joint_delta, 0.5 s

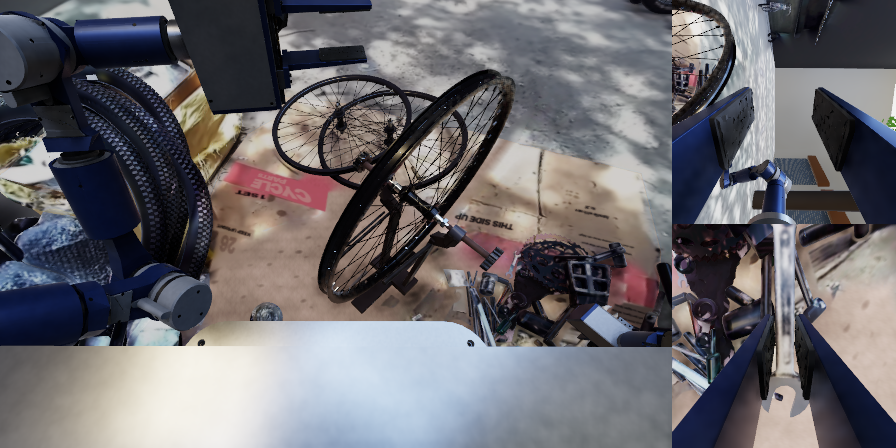R joints -130 67 127 -124 26 78 36, 293 -582 158, 26 -30 -92, -77 -64 0, 14. L joints -124 -116 103 -119 -55 89 -65, 477 -19 742, 12 -99 0, 0 0 100, 45. Torso joints 16. Base. Camera 120 2 918, 54 0 -84, 0 -100 0

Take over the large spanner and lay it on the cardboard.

R500500500500500500500486 L500500500500500500500499 B510478486
